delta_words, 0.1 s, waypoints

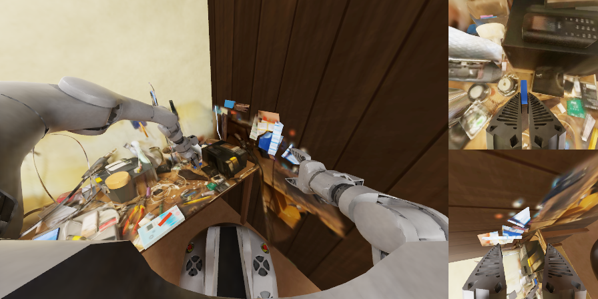R 276 316 423, 0 35 94, -1 94 -35, 119. L -186 516 672, 22 93 29, 79 0 -61, 17. Base. Camera 573, 0 50 87, 100 0 0

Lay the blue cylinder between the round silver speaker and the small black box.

L right 1 down 4 away 1 tipaway 0 close 6 B500500500
